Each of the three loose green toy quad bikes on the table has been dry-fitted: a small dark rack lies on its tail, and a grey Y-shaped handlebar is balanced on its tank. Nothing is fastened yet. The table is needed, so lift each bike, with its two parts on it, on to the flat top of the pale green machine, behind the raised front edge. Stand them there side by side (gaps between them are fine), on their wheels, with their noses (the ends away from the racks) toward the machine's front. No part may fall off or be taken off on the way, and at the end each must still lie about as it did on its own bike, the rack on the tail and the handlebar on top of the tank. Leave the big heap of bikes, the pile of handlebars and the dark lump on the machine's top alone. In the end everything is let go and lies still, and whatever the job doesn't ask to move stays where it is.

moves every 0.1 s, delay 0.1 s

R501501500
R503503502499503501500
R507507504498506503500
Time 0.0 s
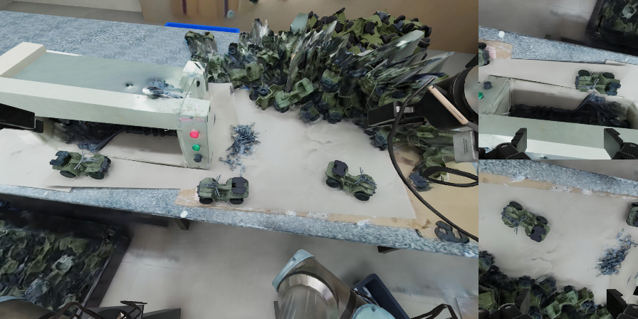C558 R581587325495588547400497495088 L400583316497587549400499495087

R512512507497510505500
R516518509496514507500
R521523512495518509500
R525529513493523510500
R529534515492527511500
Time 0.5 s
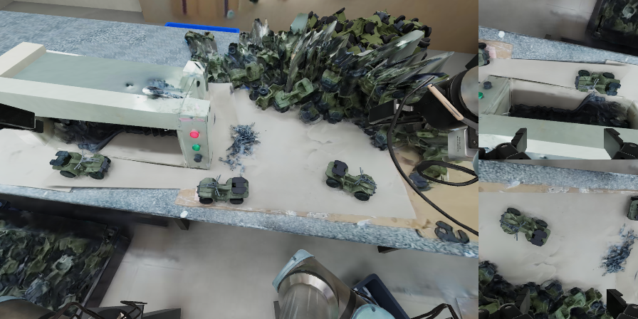C558 R584591327496589545401492507088 L400583316497587549400499495087

R532539516491530512500
R534544517490534513500
R536549517490536514500
R537553517489539514500
R538557516489541514500
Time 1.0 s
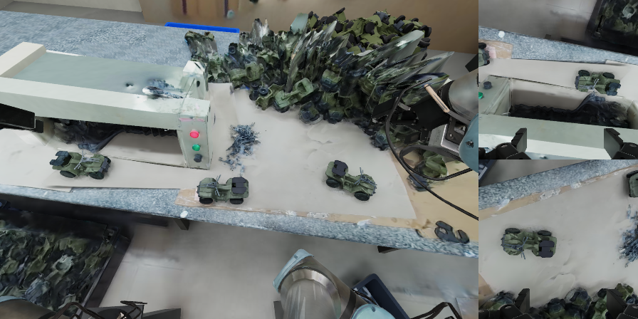C558 R594602331497593537410481539088 L400583316497587549400499495087

R538560515488543514500
R538563513488545513500
R536566511488546512500
R535568509488547511500
R533569507488547510500
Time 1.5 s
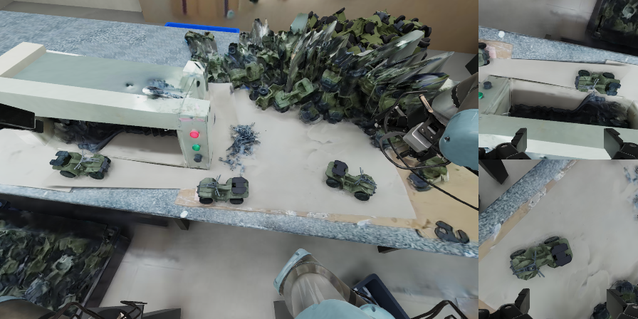C558 R605620336498596527439477576088 L400583316497587549400499495087

R531569505488547509500
R529568503488546508500
R527567501489545507500
R524565499489544506500
R522563497490542504500
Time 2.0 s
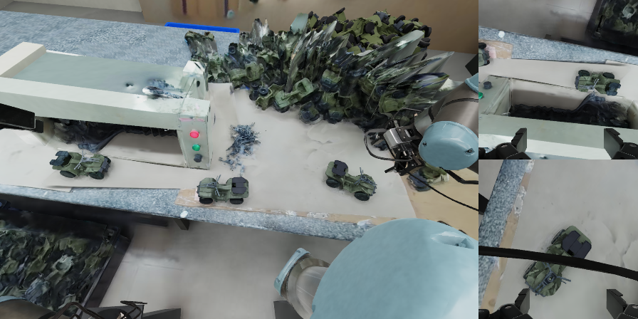C558 R614641337499599516484484597088 L400583316497587549400499495087

R519559495490540503500
R517556494491537502500
R514551494492534502500
R512546494493530501500
R510540494493526501500
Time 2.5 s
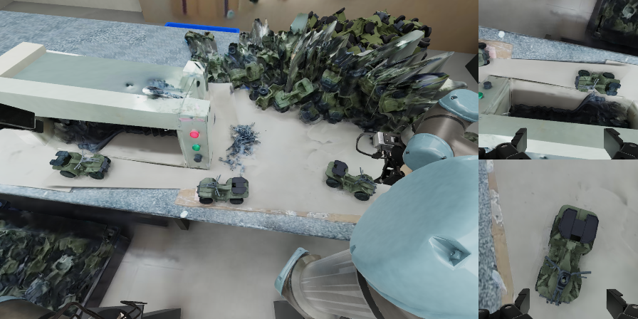C558 R620658336500600506525494597088 L400583316497587549400499495087

R508534494494522501500
R506527495495518500500
R504520496497513500500
R503513497498508500500
R502508498499505500500
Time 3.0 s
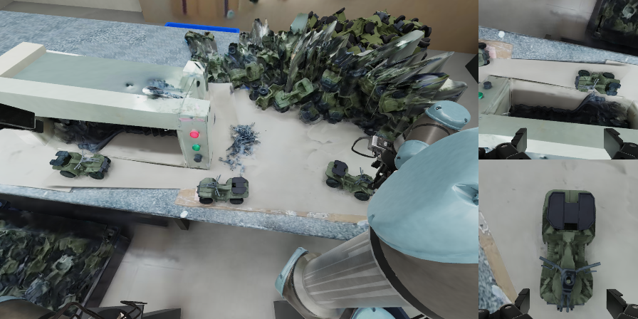C558 R622667334500600501545500589088 L400583316497587549400499495087

R501504499
R501502499
hold
hold
R500503501
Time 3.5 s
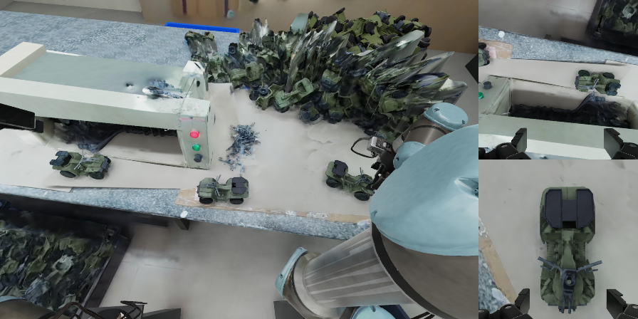C558 R622669334500600500548500588088 L400583316497587549400499495087

R499505502
R498509503500499500500
R497513504
R497517504
R497519504
R498515503
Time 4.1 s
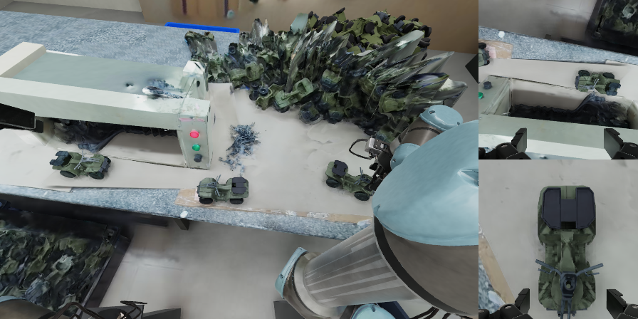C558 R622671335500600500548500588088 L400583316497587549400499495087

R498515502
R498514502
R498513501
R498513501
R498513501
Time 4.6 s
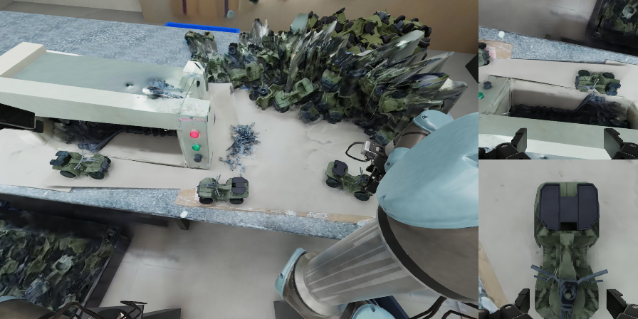C558 R622676335500600500548500588088 L400583316497587549400499495087

R498513501
R498511501
R498510501
R499509501
R499507501
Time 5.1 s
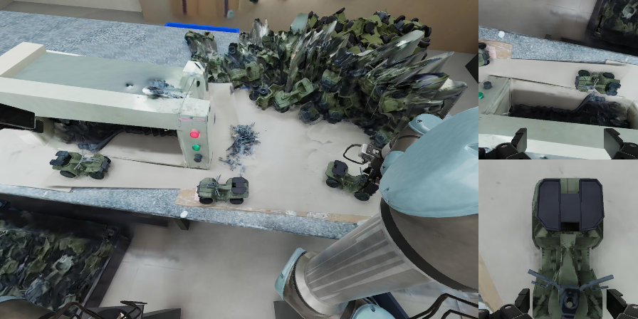C558 R621679335500600500548500588088 L400583316497587549400499495087

R499505501500499500494
R499503500500499500494
R499502500500499500486
R499501500500499500486
R499500500500500500476
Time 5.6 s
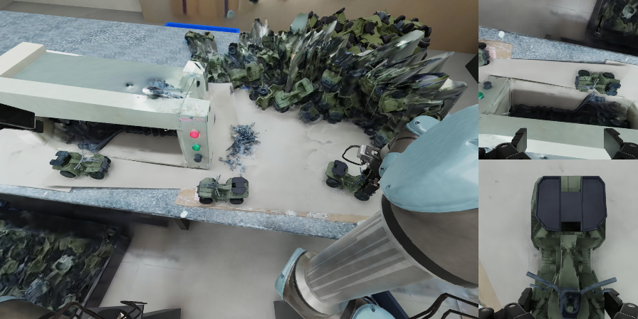C558 R621681335500600500547500588082 L400583316497587549400499495087

R499499501500500500476
R499496501500500500460
R499494501500500500460
R499488501500500500460
R500483501
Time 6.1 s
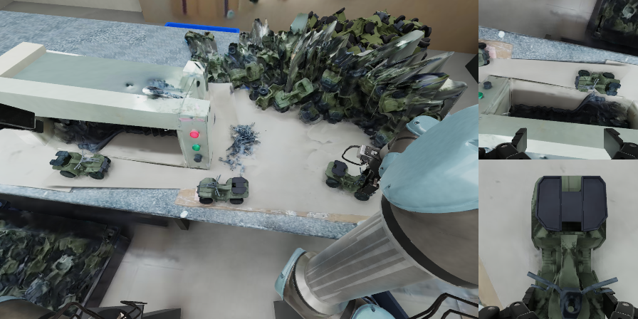C558 R621681335500600500547500588076 L400583316497587549400499495087

R501484501
R501488501
R501492501
R501495501
R501496501
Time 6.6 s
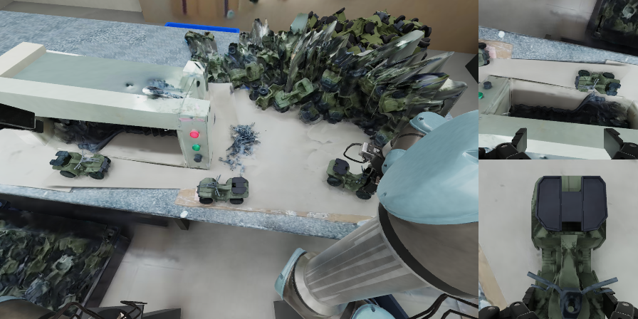C558 R621677335500600500547500588076 L400583316497587549400499495087

R501497501
R501498501
R501498501
R501499501
R501499501
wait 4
R499499501
R495499502500502500490
R489499503500505500490
R480499505500508500490
R472499506500511500490
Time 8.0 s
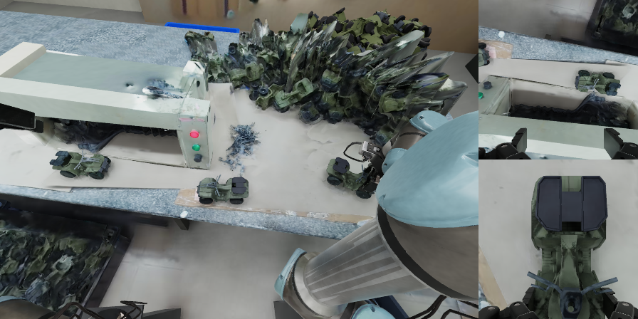C558 R620676336500600500549500587076 L400583316497587549400499495087

R463499507500514500490
R455499507500517500490
R449499507500520500490
R443499506500523500490
R438498505500525500490
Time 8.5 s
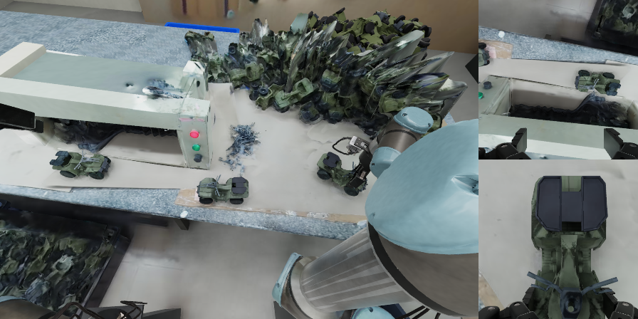C558 R609676338500600500562500579076 L400583316497587549400499495087

R435498503500526500490
R432498501500527500490
R430499498500528500490
R429499495499529501490
R429499493499529501490
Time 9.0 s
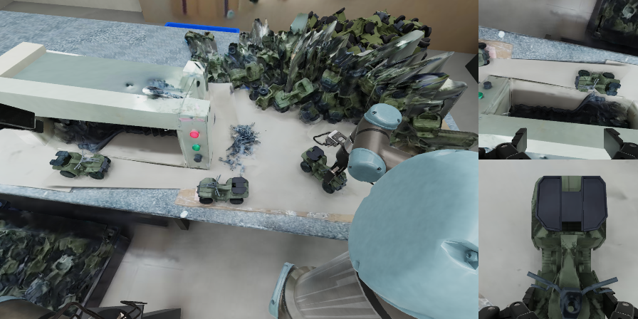C558 R590675340500600500581499559076 L400583316497587549400499495087

R431499490499529501490
R433499488500528500490
R436499486500527500490
R440500485500526500490
R445500485500524500490
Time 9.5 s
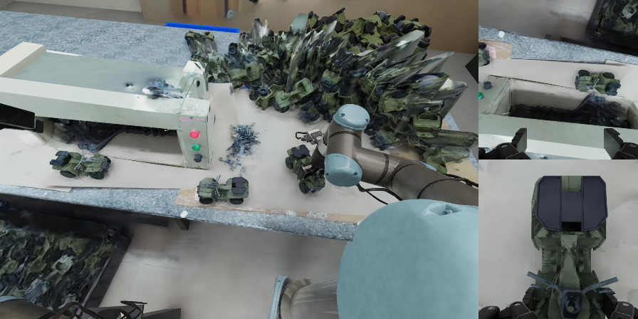C558 R570674338500600500594500533076 L400583316497587549400499495087

R451500485500522500490
R457500485500519500490
R463500486500516500490
R471500488500513500490
R479501491500509500490
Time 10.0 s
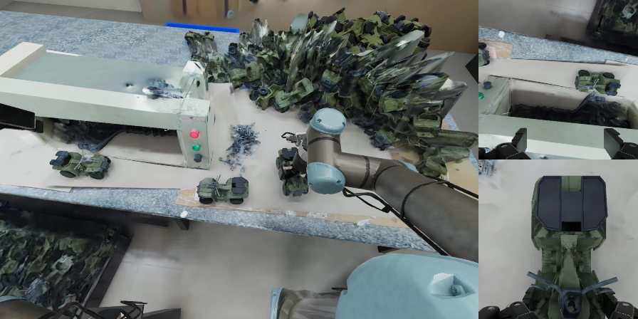C558 R556674334500600500599500511076 L400583316497587549400499495087

R486501493499506500490
R492501496499503500490
R496501497
R498501497
R499501498
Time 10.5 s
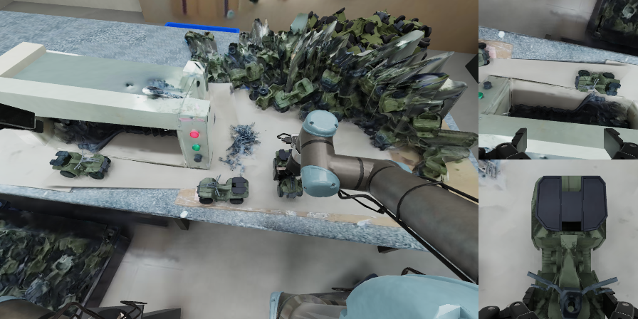C558 R552674333500600500600500505076 L400583316497587549400499495087

R499500499
hold
R499504499
R499507499
R499513499
R499518499
R499519498
R499518498
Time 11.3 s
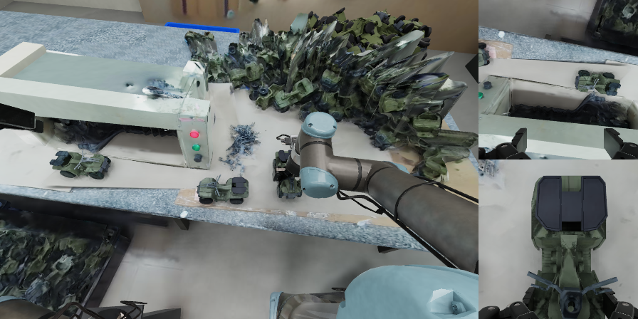C558 R552676333500600500600500505076 L400583316497587549400499495087

R499516498
R499514498
R500510498
R500507498
R500504498500500500514
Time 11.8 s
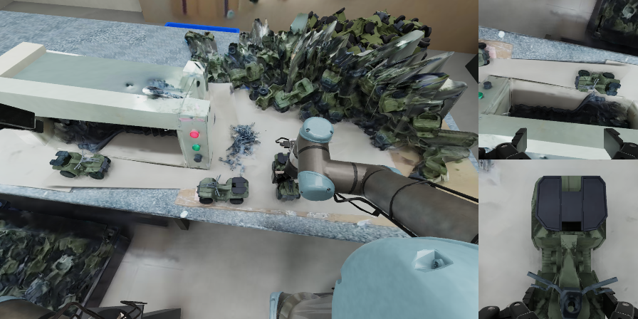C558 R551680333500600500600500505076 L400583316497587549400499495087

R500503498
R500502498
R500502498
R499501498500500500510
R499501498
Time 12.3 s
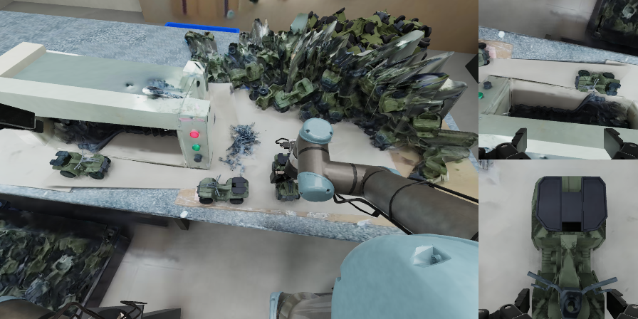C558 R551681333500600500600500505088 L400583316497587549400499495087

R499497498
R500493497
R500487496
R500483495
R500479495
R500477495
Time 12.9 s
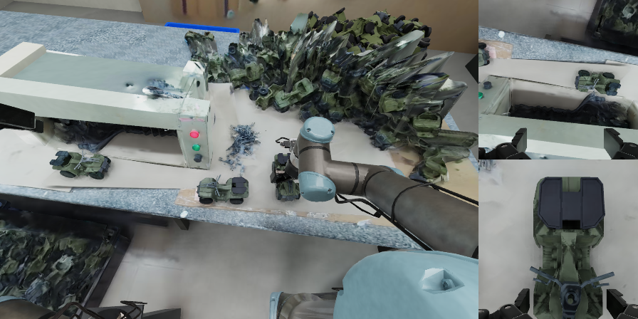C558 R551678332500600500600500505088 L400583316497587549400499495087

R500477495
R500476495
R500482496
R500488497
R500493498
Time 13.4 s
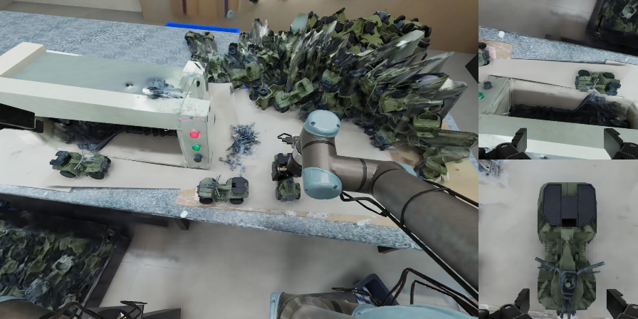C558 R551671331500600500600500505088 L400583316497587549400499495087

R500497499
hold
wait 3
R507496499499502500500
R525484498500508500500
R551466494500516500500
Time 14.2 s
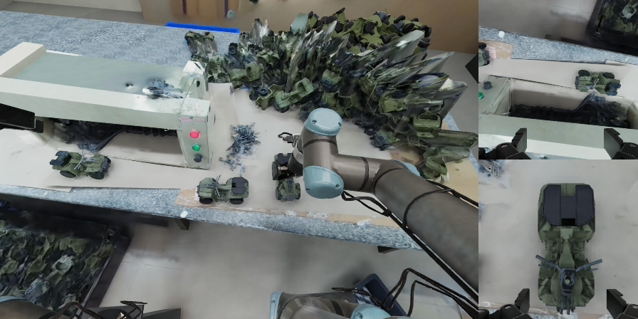C558 R552670330500600500600500504088 L400583316497587549400499495087

R578447486500524500500
R598431474500532500500
R581443475500527500500
R584437462500530500500
R581436451500532500500
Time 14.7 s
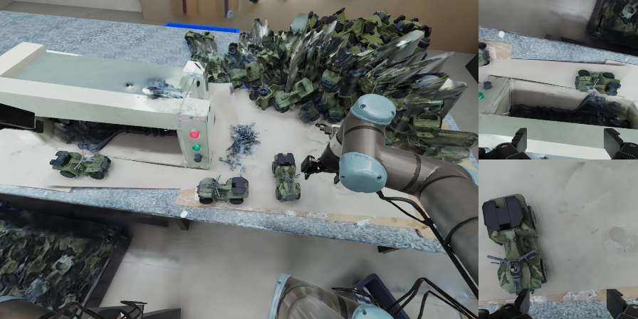C558 R573655326500600500598500481088 L400583316497587549400499495087

R577434441500533500500
R566439439500532500500
R548452448500525500500
R530468463500517500500
R516481478500510500500
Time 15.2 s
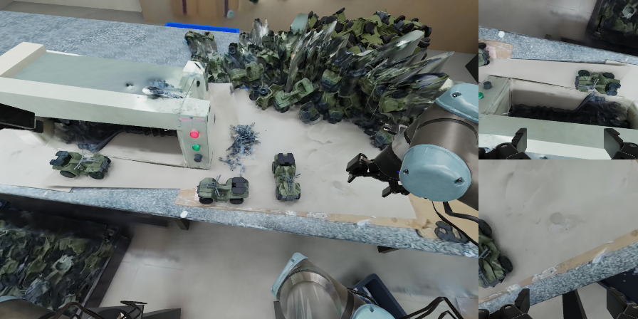C558 R595637310500600500587500452088 L400583316497587549400499495087

R508491488500505500500
R504496494
R502498497
hold
hold
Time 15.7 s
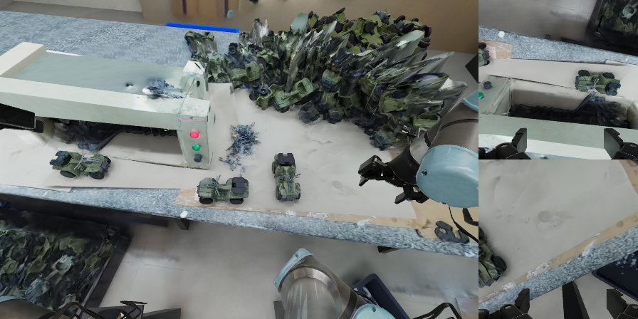C558 R598634306500600500584500446088 L400583316497587549400499495087

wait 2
L501501501
L504503504500498498500
L509507508500496496500
L515513514499494494500
L522519519498491491500
L528525524498489489500
L535531528497486486500
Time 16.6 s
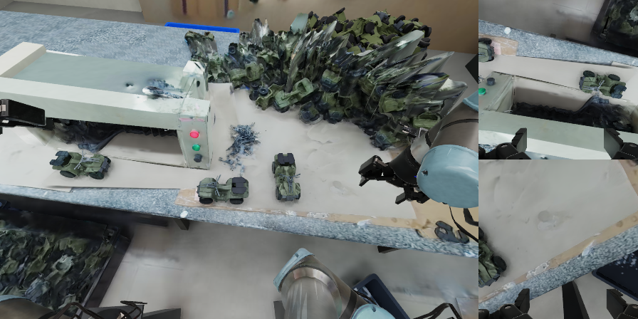C558 R598634306500600500584500446088 L403586319499588548401504490087

L541536531496483484500
L547542533495481482500
L552547534494479480500
L557552533493477479500
L560556531492475478500
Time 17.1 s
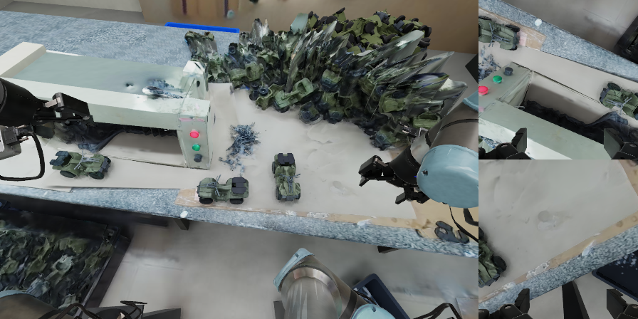C558 R598634306500600500584500446088 L415597328506589545406520472087

L564560528491474478500
L566563524490472478500
L567566520488471478500
L568568516487471478500
L568570511486470479500
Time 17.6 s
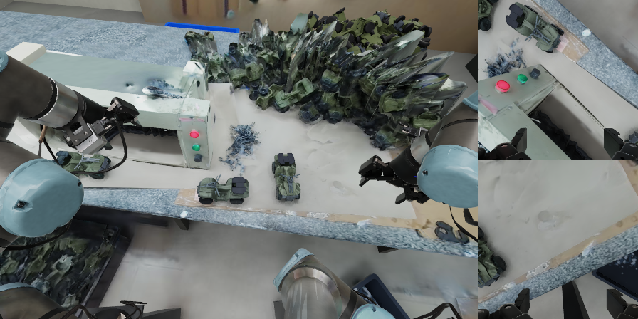C558 R598634306500600500584500446088 L434615337515591539424535446087

L567570506485470479500
L565570500484470481500
L562569495483470482500
L559567491483471483500
L555565487483472484500
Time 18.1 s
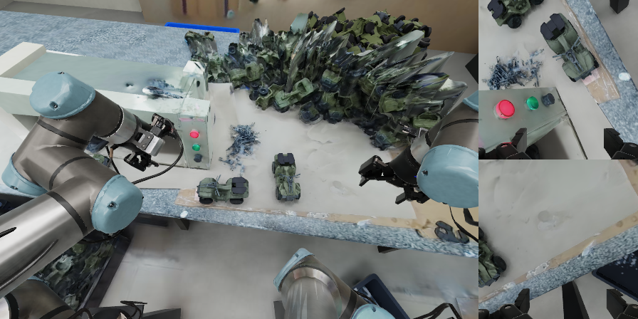C558 R598634306500600500584500446088 L454635338523592530453538420087

L551562484483473486500
L547558482483474487500
L542553481484476489500
L537548480485477490500
L532543480486480492500
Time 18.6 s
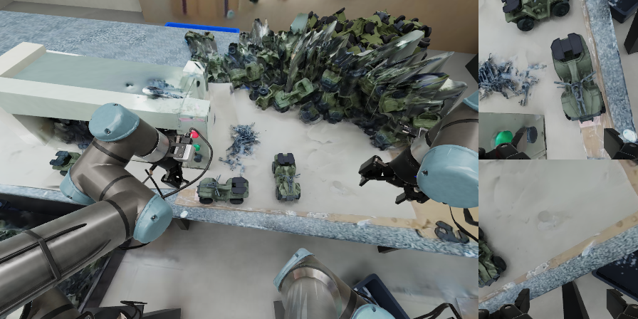C558 R598634306500600500584500446088 L469653334530593521482527405087

L527537481488482493500
L522531483489485494500
L517525486491488496500
L512518490494492497500
L508512493496495498500
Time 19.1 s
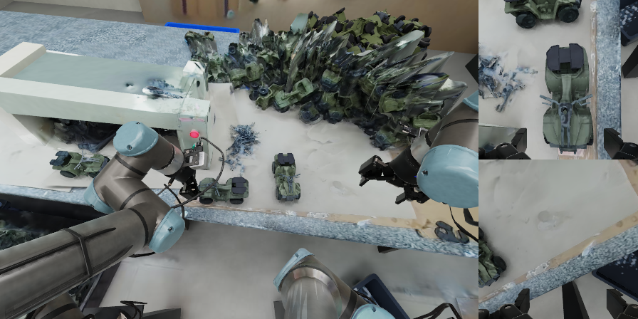C558 R598634306500600500584500446088 L477664328533593515501516401087

L505507496498497499500
L503504498
L501502499
hold
hold
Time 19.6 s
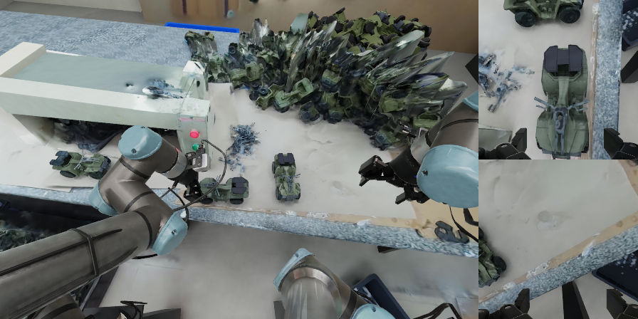C558 R598634306500600500584500446088 L479666327533593514505513401087

hold
L500501500
L500502500498501500500
L501504501496501500500
L502505502494502500500
L503506505492503500500
L504508506491504500500
L504511506491504500500
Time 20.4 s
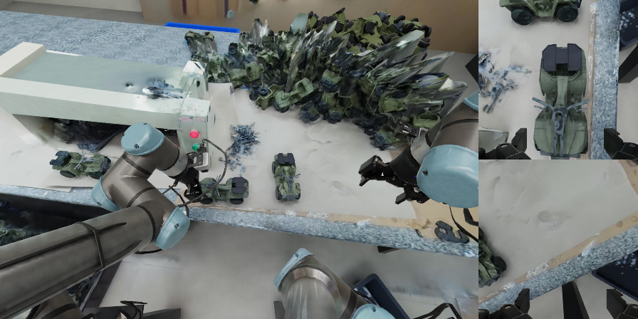C558 R598634306500600500584500446088 L479667327533594510504510401087

L505513506491504499500
L506516504493503499500
L506517503495502499500
L505514502
L505514502
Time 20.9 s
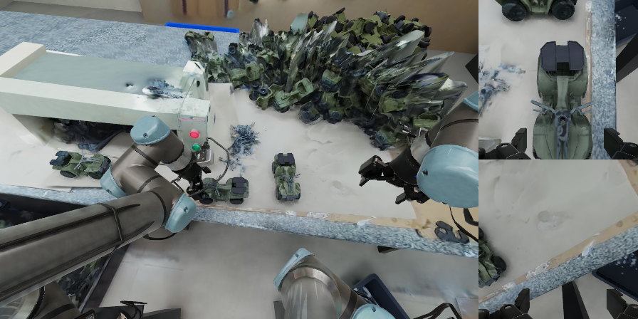C558 R598634306500600500584500446088 L480672329534594500500501400087

L505513502
L504512501
L504512501
L504512500
L504512500
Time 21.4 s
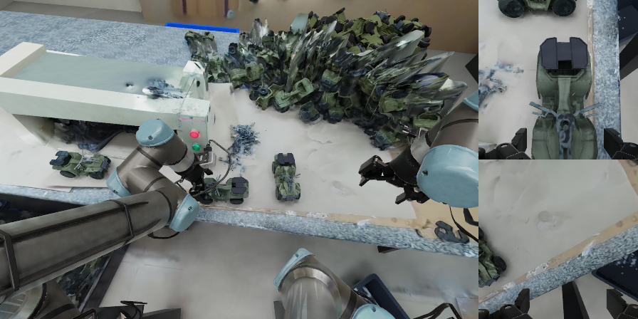C558 R598634306500600500584500446088 L482676329534594500500500400087

L504510500
L503509500
L503509500
L502507500
L502504500500500501494
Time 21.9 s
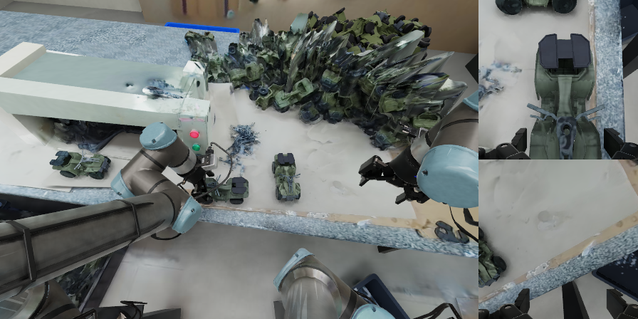C558 R598634306500600500584500446088 L483679329534594500500500400087

L501502499500500501494
L500501500500500501486
L500500500500500500486
L500500500500500500476
L500499500500500500476
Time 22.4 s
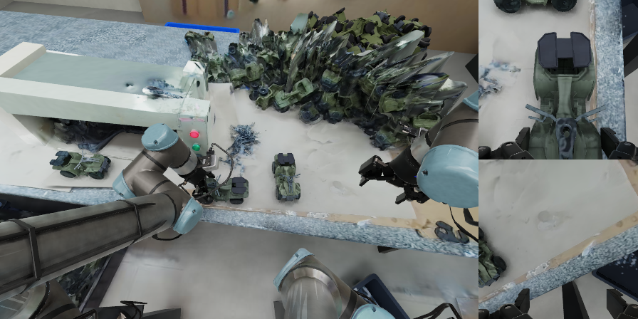C558 R598634306500600500584500446088 L483679329534594500500500400079

L500496500500500500460
L500493500500500500460
L500488500500500500460
L501483501
L501485501
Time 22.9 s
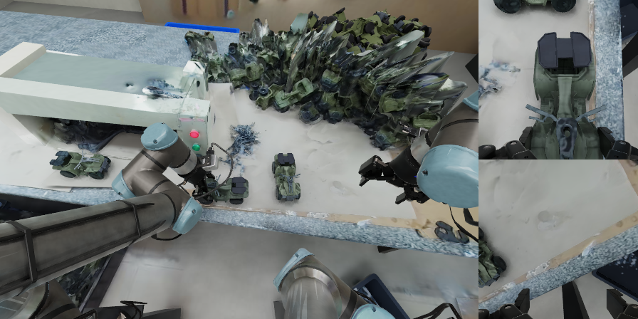C558 R598634306500600500584500446088 L483678329534594499500499400076

L501489501
L501493501
L501495501
L501497501
L501497501
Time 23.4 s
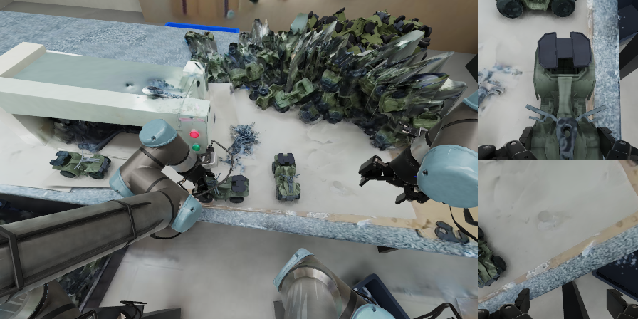C558 R598634306500600500584500446088 L483676329534594499500499400076

L500498501
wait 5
L499494501501499500490
L493480502501497500490
L485460503500495500490
L473436502500492500490
L461414498500489500490
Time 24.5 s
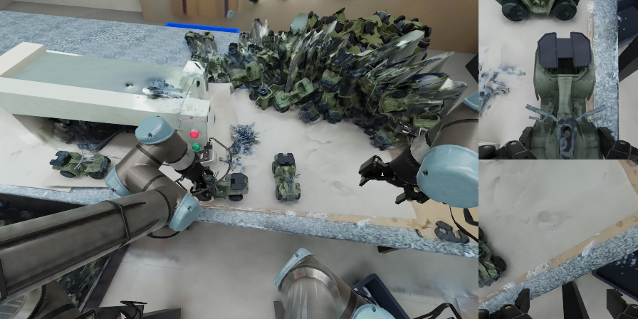C558 R598634306500600500584500446088 L482671329534594500502500400076

L449396491500487500490
L439385481500486500490
L450410481500489500490
L446410472500489500490
L444414464500489500490
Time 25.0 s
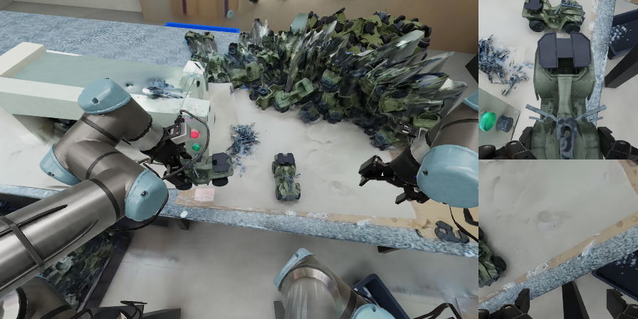C558 R598634306500600500584500446088 L469644328534594504513500401076

L442417458500488500490
L446425457500489500490
L456443463500491500490
L470463474500494500490
L482479484500497500490
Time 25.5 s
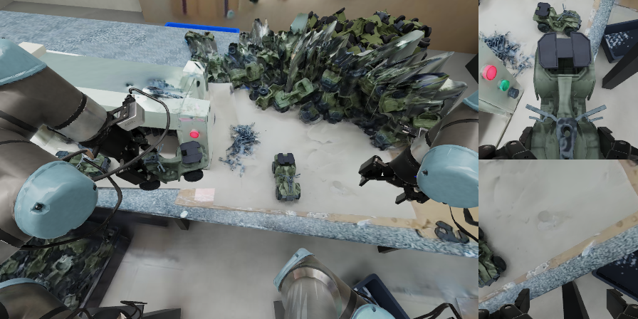C558 R598634306500600500584500446088 L452619316533594508524500403076

L491489492
L496495496
L498498498
hold
hold
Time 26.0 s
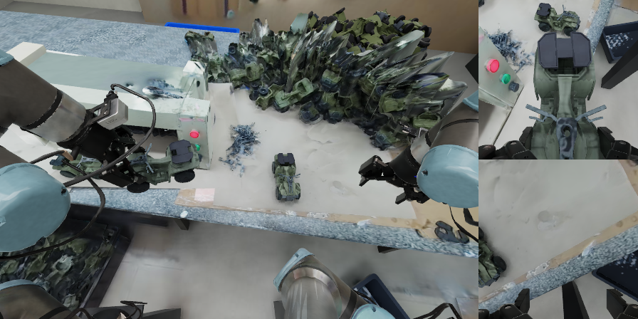C558 R598634306500600500584500446088 L448615313533594509526500403076

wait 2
L500499504500499500490
L498493513500496501490
L494484529500492501490
L488475548499487501490
L480466568499483501490
L470460588499478501490
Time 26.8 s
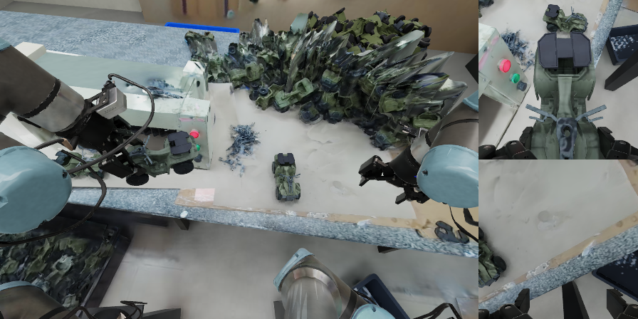C558 R598634306500600500584500446088 L447611319532594511531500405076

L458456605499474501490
L444456620499470501490
L452467596499476501490
L439470603499473501490
L424475609499471501490
